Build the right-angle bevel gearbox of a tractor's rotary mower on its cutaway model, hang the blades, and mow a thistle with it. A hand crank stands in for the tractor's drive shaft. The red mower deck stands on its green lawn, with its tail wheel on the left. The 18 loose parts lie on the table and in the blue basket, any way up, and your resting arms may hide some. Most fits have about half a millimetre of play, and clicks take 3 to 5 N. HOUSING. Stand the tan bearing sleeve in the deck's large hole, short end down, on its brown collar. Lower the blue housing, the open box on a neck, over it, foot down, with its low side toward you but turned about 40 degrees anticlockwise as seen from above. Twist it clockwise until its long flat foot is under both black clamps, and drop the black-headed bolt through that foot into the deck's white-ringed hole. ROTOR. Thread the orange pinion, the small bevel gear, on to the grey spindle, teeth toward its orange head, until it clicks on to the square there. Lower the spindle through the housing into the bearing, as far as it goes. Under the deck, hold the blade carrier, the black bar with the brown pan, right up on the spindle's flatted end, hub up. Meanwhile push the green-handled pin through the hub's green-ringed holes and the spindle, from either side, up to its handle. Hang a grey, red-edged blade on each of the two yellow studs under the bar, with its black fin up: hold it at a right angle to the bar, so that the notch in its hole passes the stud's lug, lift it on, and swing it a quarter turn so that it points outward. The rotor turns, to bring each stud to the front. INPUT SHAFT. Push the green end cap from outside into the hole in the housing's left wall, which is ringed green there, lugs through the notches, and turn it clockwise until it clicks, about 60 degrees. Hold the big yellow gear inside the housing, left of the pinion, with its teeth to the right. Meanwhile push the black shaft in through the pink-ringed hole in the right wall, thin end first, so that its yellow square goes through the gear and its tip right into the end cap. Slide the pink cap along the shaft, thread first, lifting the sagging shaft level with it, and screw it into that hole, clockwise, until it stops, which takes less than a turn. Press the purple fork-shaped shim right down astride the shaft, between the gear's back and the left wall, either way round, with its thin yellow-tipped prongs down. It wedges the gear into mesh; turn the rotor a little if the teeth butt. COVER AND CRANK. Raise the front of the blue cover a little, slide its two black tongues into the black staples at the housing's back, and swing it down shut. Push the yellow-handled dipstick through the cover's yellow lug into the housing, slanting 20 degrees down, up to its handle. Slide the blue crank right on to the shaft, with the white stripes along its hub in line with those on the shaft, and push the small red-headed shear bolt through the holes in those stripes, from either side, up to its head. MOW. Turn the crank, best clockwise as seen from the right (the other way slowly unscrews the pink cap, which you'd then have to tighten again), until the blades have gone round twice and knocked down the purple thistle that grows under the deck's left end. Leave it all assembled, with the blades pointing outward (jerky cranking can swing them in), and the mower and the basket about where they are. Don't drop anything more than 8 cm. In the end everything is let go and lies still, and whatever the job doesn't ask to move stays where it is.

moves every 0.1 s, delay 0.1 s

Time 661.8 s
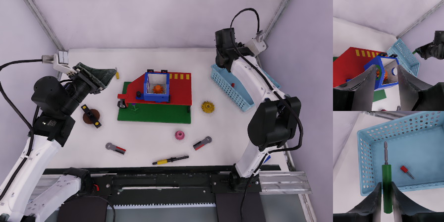C562 R577655391567548556548530417013 L454623351544501590564430469030

R465472503513490508490 L507483501498497497500
R463472503512489509490 L506489508
R456470504513487510490 L509488512
R450466504514485512490 L510484508503501498500
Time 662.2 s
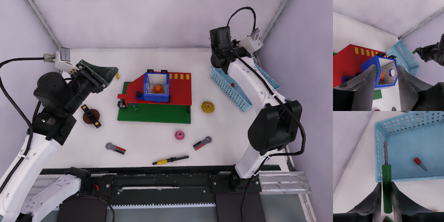C562 R567650391560547565552539424013 L454625354540507592565428477030

R449461504515484513490 L509478502506502498500
R450457504516484513490 L508473497508503497500
R450454503516484514490 L507471496508503497500
R448452502517483514490 L507471495508503497500
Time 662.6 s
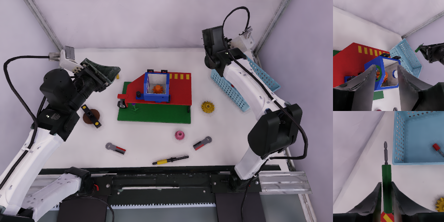C562 R554645392547547575558548434013 L455626355539509592566427479030

R448451501517483515490 L507471496508503497500
R448452499517483515490 L506474496508503497500
R447451498516483515490 L504482497506502498500
R448451497516483515490 L502491498503501499500
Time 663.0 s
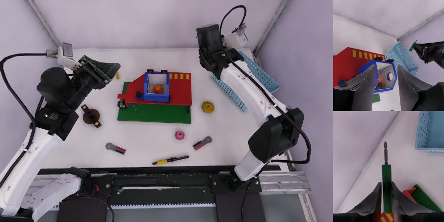C562 R541639392531544584560559446013 L456620355540502592564427474030

R447450496516483516490 L502496497
R448450494517483517490 L501497498
R449450493517483517490 L500499498
R448448491517483517490
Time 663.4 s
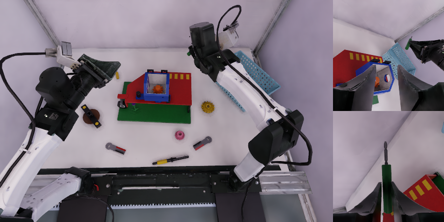C562 R528633391516541590560569459013 L457619355541501591563428473030

R447449490517483517490
R450451489516483517490 L500502500
R449451489516483518490 L500503500
R449452488517483519490 L500503500
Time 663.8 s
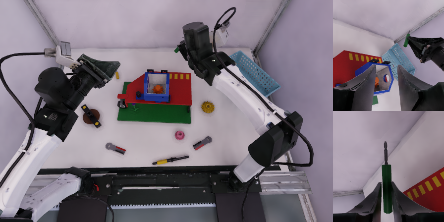C562 R515628389500535594556578471013 L457619354541501591563428472030

R451453487516484519490 L500503500
R449457486516483519490 L500503500
R448462485516483520490 L500503500
R454468486514484518490 L500503500
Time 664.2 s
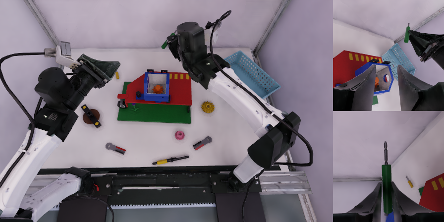C562 R502620387485524596547587485013 L457619354541501591563428472030

R452476485513484519490 L500503500
R450479485514483520490 L500503500
R459483488512486516490 L500503500
R458489488511486517490 L500503500
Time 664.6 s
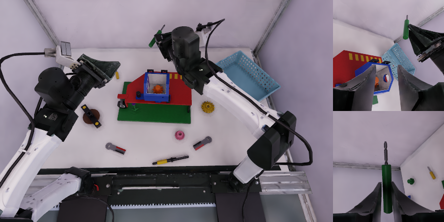C562 R490617383471514595535594497013 L457619354541501591563428472030

R457493489511486518490 L500503500
R456498487511485519490 L500502500
R455501484511484520490
R459499481511485519490
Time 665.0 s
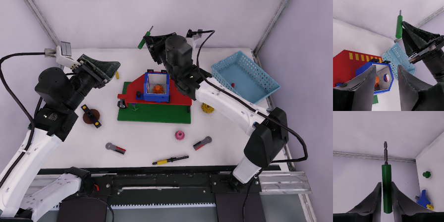C562 R480620382462505593523597504013 L457619354541501591563428473030

R466492479512486519490
R475486481511488516490
R480485481510489515490
R483486481509490513490
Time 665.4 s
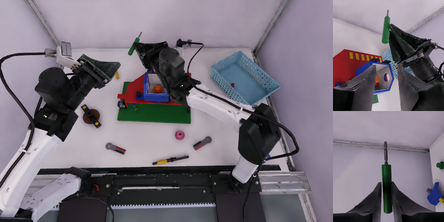C562 R473621379456496589510599509013 L457619354541501591563428473030

R484490481508490511490
R484495481507491509490
R485496482507491508490
R486496482507491507490
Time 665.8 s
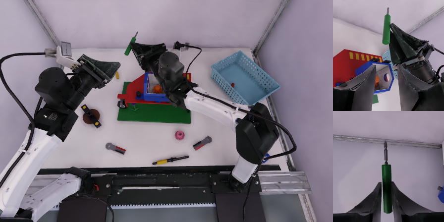C562 R470621377453490588502599513013 L457619354541501591563428473030

R486496482507491507490
R487497481506491507490
R489496483506492506490
R491496484505493505490
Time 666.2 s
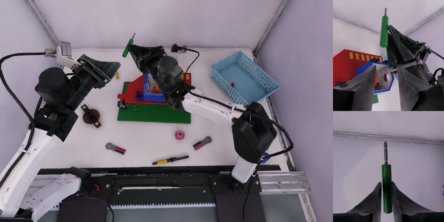C562 R468621376451486586497599514013 L457619354541501591563428473030

R493495486505494504490
R493496487504494503490
R493497487504494502490
R493497487504494502490
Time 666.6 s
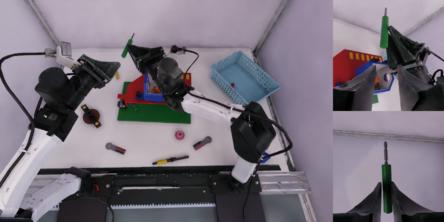C562 R468621375451484585495599515013 L457619354541501591563428473030

R494497489504495502490
R496494492504496502490
R499493496503498501490
R501495499
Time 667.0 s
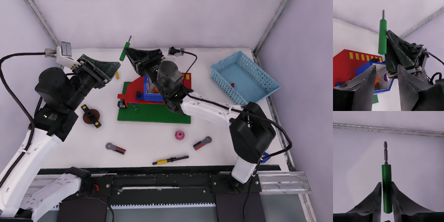C562 R466621372447481582493598518013 L457619354541501591563428473030

R502498500
R502500501
R502500501
R502500501
R502500501
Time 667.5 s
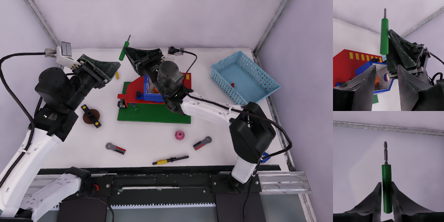C562 R466620372446481582492598518013 L457619354541501591563428473030

R502500501
R502500501
R502500501
R502500501
